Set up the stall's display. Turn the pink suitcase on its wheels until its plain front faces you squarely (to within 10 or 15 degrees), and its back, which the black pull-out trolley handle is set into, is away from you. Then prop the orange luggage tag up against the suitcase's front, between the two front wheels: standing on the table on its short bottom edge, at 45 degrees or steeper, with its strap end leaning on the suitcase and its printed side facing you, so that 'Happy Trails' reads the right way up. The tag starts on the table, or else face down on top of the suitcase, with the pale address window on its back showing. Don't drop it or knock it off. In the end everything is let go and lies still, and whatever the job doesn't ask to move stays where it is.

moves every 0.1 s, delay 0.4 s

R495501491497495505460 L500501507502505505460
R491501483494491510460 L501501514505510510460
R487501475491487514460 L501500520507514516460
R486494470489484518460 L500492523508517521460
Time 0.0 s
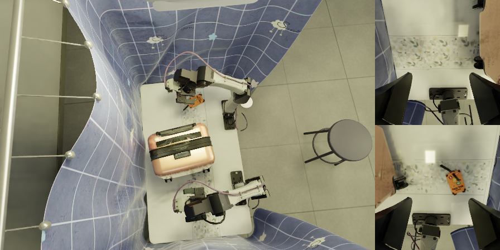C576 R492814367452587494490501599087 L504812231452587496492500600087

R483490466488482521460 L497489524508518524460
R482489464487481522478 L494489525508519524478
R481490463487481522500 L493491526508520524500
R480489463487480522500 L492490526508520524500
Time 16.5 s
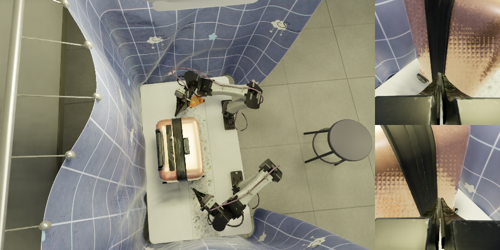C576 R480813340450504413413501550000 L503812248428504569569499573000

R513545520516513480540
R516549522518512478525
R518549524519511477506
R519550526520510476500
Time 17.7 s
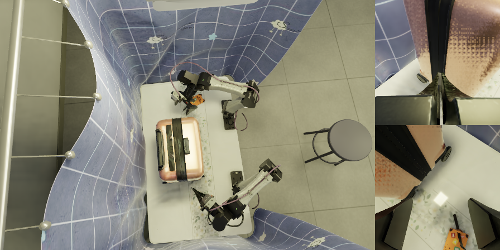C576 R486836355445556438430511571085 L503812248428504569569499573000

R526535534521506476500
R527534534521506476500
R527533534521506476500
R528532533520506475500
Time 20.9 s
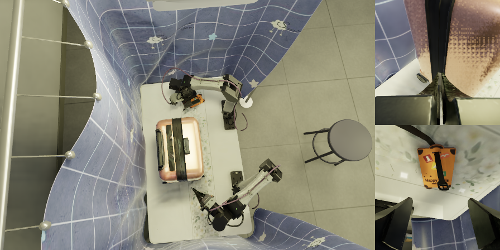C576 R504869387501600500456500590085 L503812248427504569569499573000

R503519502
R496519504500499504500
R491518507501499506500
R493521506501499506500
R492515506501499505500
R489513507501499506500
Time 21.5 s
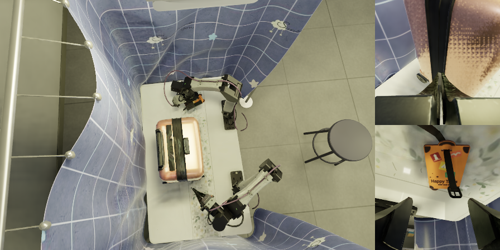C576 R509874386506600498456504590085 L503812248427504569569499573000

R488512507501499506500
R491513507501499505500
R492512506501499504500
R491511507501499504500
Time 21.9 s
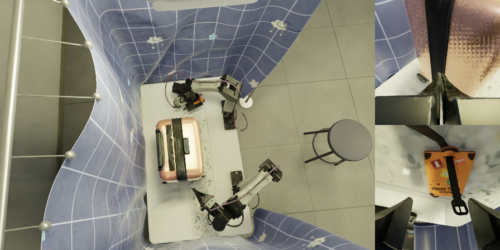C576 R510879385505600499456504590085 L503812248427504569569499573000

R491511507501499504500
R492511507501499504500
R492508507501499504500
R492505507501499504500
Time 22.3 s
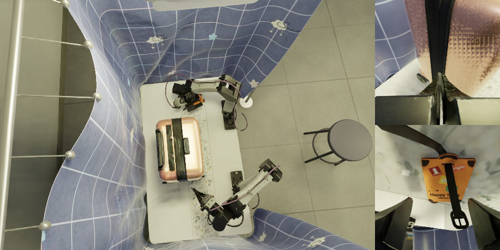C576 R510882385504600499456503590085 L503812248427504569569499573000

R491503507501499504500
R492502506500499504500
R493502506500499504500
R494502505500499503500
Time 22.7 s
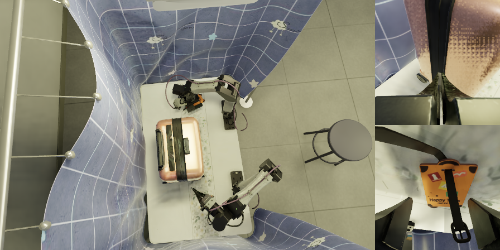C576 R509884385504600499455503589085 L503812248427504569569499573000

R496501502
R497501500
hold
hold
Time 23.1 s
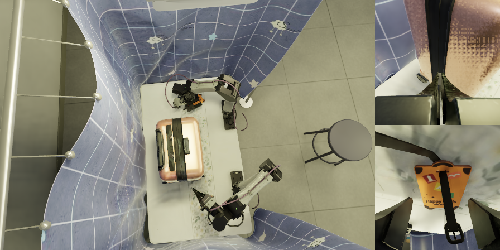C576 R508885387502600499455501589085 L503812248427504569569499573000

hold
R500502499
R500504500
R500505500
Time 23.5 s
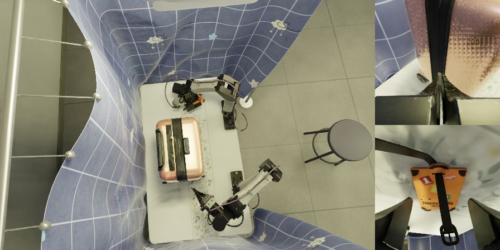C576 R507885387501600500454500589085 L503812248427504569569499573000

R501506499
R500506499
R500506500
R499507500
R500507500
R500505499
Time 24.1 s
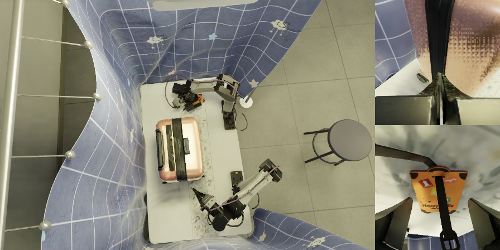C576 R508887387501600500454501589085 L503812248427504569569499573000

R500505499
R500505499
R500505499
R500505499
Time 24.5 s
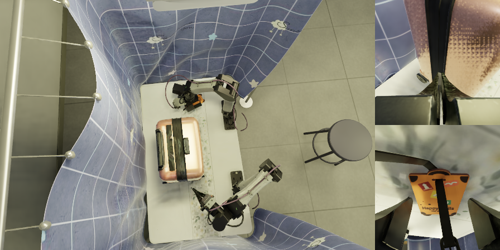C576 R508888387501600500454501589085 L503812248427504569569499573000

R501505499
R501505499
R501505499
R500505499
R500505499
R501505499
R501505499
R501505499
R501503499500500500493
R501500499500500500493
R500500499500500500486
R500500499500500500486
R500500498499500500486
R500500498499500500486
R500500499499500500486
R500500498499500500486
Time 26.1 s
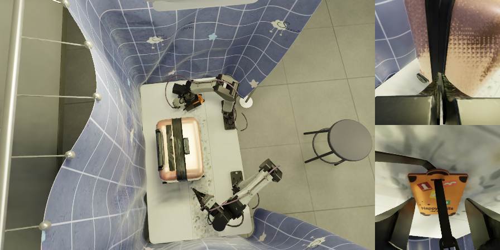C576 R507888388501600500454500589072 L503812248427504569569499573000

R500500498499500500493
R508484494500503507493
R516469489501505515493
R525463480502506516490
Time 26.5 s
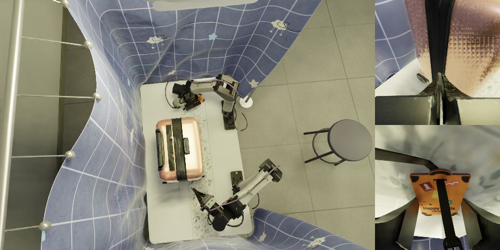C576 R507888388501600500454500589064 L503812248427504569569499573000

R525463475502507515490
R528472472501508510490
R526484475499506504490
R528487474499507503490
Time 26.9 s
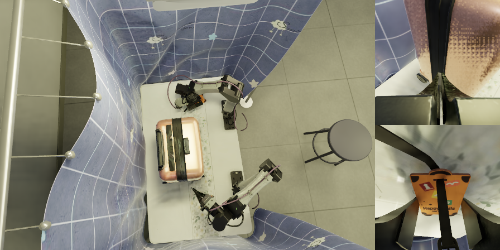C576 R511884386493600502455495589064 L503812248427504569569499573000

R529488472500507504490
R533487467500507505490
R527488476501508504490
R527490478500510504490
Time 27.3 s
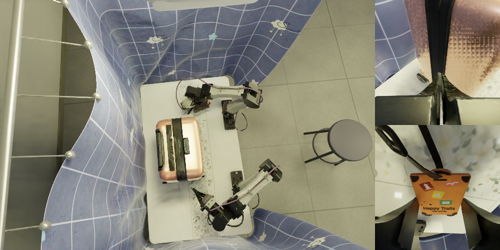C576 R517875379480598504460488591064 L503812248427504569569499573000

R529492477500510504490
R532492474499509506490
R532489474497510507490
R532490475496512507490
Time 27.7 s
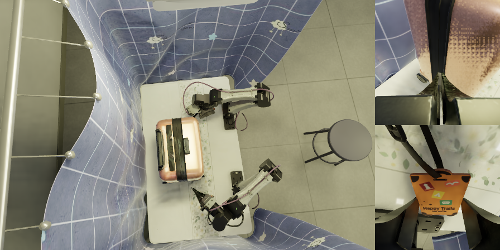C576 R524872368473596502461487591064 L503812248427504569569499573000

R524492485497513505490
R520491487496514506490
R516487486494516509490
R514481477492512512490
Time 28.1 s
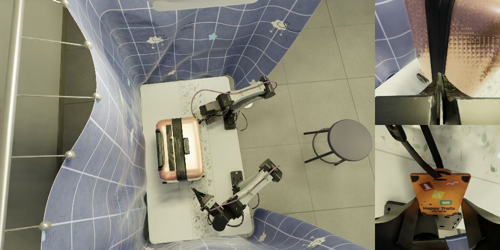C576 R532869357467594497459489591064 L503812248427504569569499573000

R510476472489514514490
R502472468487518518490
R498473464487520519490
R493476468488520519490
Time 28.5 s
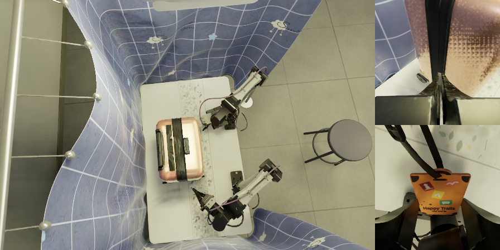C576 R542868349466594493458491590064 L503812248427504569569499573000

R489476465486520521490
R488475462485517523490
R489475463485514522490
R487476460485513524490
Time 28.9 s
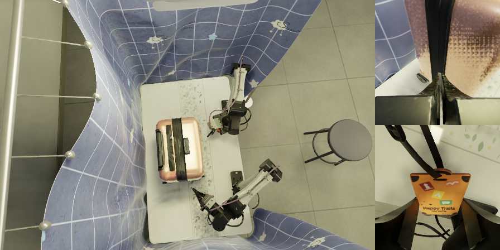C576 R547863338457589488460493591064 L503812248427504569569499573000

R484475457485512525490
R484476461487509523490
R481476459487508522490
R478476456487507521490
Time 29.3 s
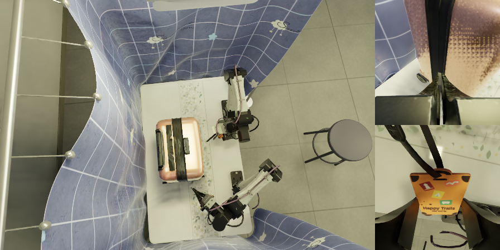C576 R547861327442580489472492596064 L503812248427504569569499573000

R477475450487507522490
R480478459488506518490
R475488466489505516490
R470496470490504515490
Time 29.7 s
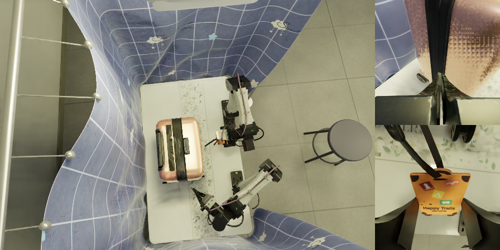C576 R545859317427568493481491598064 L503812248427504569569499573000

R468502470491503514490
R474502475494501513490
R477503483495499511490
R479502488496498510490
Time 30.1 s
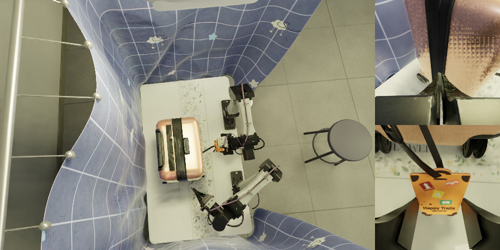C576 R541858307420560494487492599064 L503812248427504569569499573000

R480503493497499509490
R482500492497499508490
R485498492496499508490
R486497493497499508490
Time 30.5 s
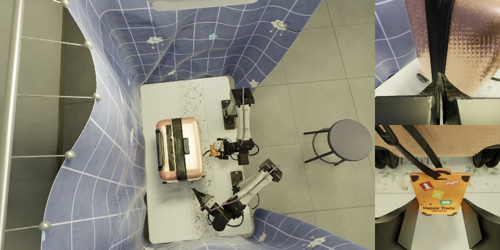C576 R534863301416554495492496600064 L503812248427504569569499573000

R486497495497499508490
R486496496498500507490
R486496496498500507490
R488494496498500507490
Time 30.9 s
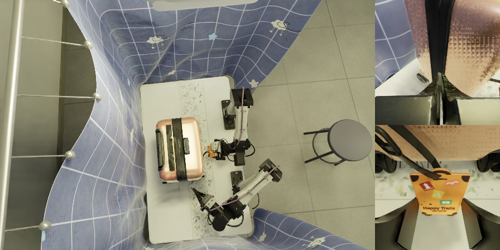C576 R531867300416554494491497600064 L503812248427504569569499573000

R490494497498500507490
R492492497498500507490
R492491498498500507490
R492491499498501507490
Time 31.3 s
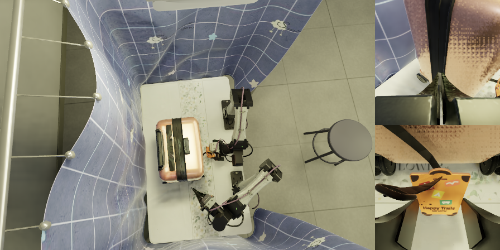C576 R529869300416554494491498600064 L503812248427504569569499573000

R492491500499501507490
R493491500499501506490
R494493500499501505490
R496495500499500503490
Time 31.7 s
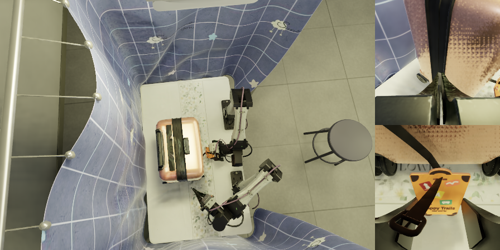C576 R528870299416553492490498599064 L503812248427504569569499573000

R498496499
R500498500
hold
hold
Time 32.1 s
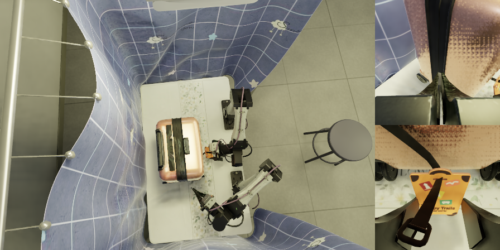C576 R527868299413549493491498600064 L503812248427504569569499573000

hold
R497504500
R493508499
R493508499
R494507496498499500490
R495507495497498500490
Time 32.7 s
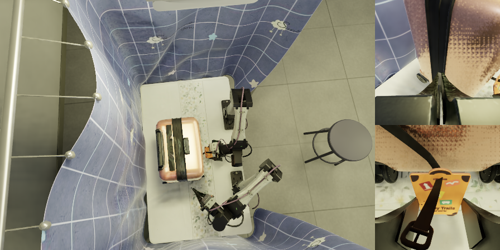C576 R526868299413548493491498600064 L503812248427504569569499573000

R495508495497498499490
R495507495497499499490
R496505493497499499490
R497506493497498499490
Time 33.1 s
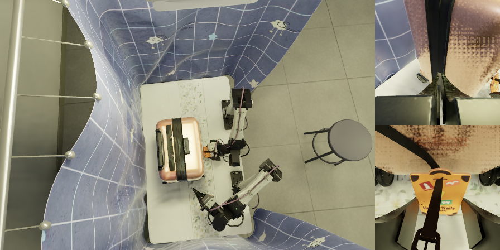C576 R524871300412547493491497600064 L503812248427504569569499573000

R498507494
R499506495
R501503494
R502503495
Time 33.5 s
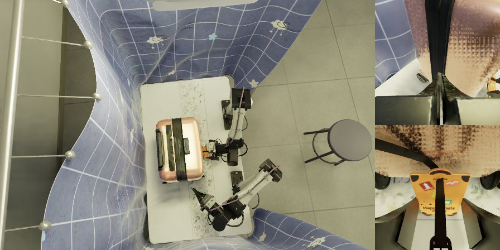C576 R522873300412547493490497599064 L503812248427504569569499573000

R502503496
R502503497
R502503497
R502503498
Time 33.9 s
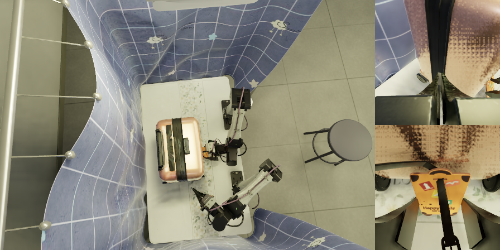C576 R521874300412546492490498599064 L503812248427504569569499573000

R502504499
R502503499
R501503500
R501502500
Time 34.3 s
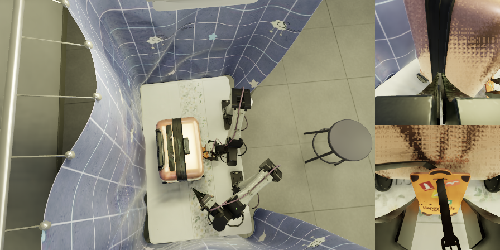C576 R521874299412546491489499599064 L503812248427504569569499573000

hold
hold
hold
R500501501501501500523
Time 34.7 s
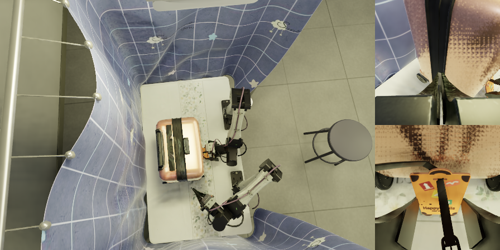C576 R521874299412547490489499599064 L503812248427504569569499573000

R500501501501501500523
R500501500501500500517
hold
hold
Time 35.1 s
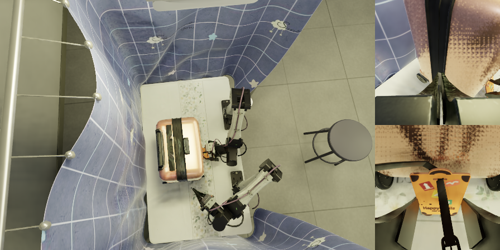C576 R521874299413548490489500599066 L503812248427504569569499573000

hold
R505494500
R511489500
R520481502
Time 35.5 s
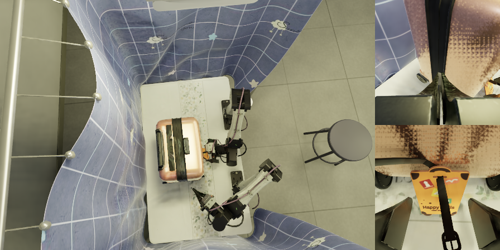C576 R521875299413548491489499599086 L503812248427504569569499573000

R527474502
R531469505
R530467511
R518476514501503503500
R506485516503503503500
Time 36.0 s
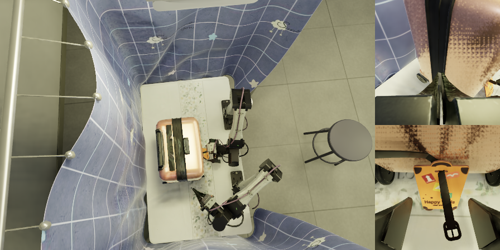C576 R525873298413549490488499599086 L503812248427504569569499573000

R498493515504503504500
R497493509503502504500
R498493506502501503500
R498493504502500503500
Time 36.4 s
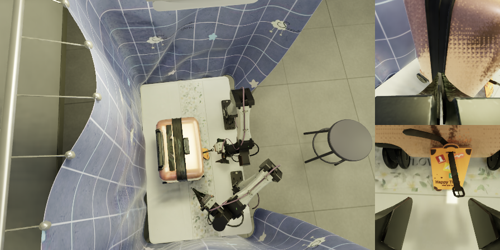C576 R535865297414550488487503599086 L503812248427504569569499573000

R498493502501500503500
R499495500
R499496500
hold
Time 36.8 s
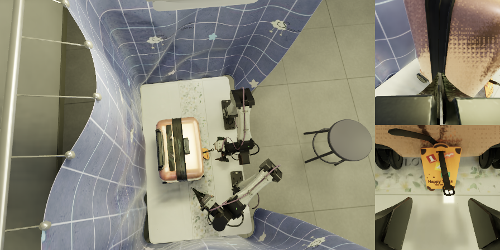C576 R535865300414550491490501600086 L503812248427504569569499573000

hold
hold
hold
hold
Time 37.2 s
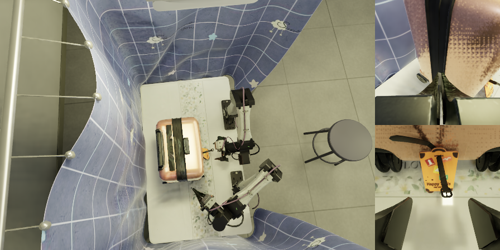C576 R534864300413548492491500600086 L503812248427504569569499573000

hold
hold
hold
hold
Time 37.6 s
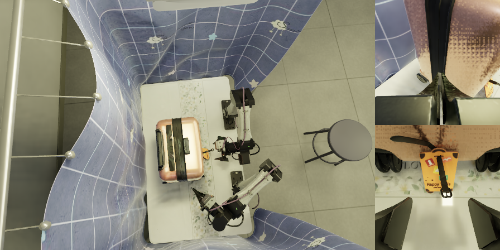C576 R534863300412548492490500600086 L503812248427504569569499573000

hold
hold
hold
hold
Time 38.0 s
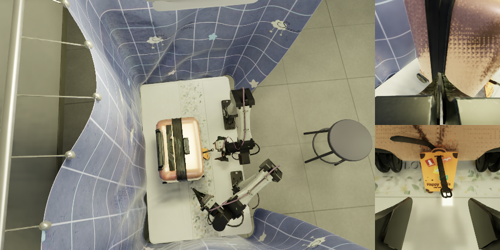C576 R534863300412548492490500600086 L503812248427504569569499573000

hold
hold
hold
hold
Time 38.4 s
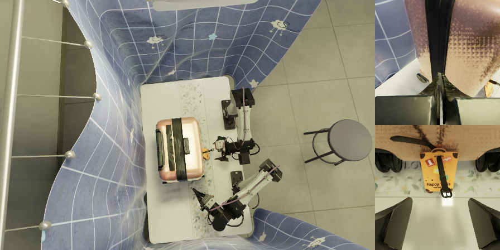C576 R534863300412548492490500600086 L503812248427504569569499573000

done
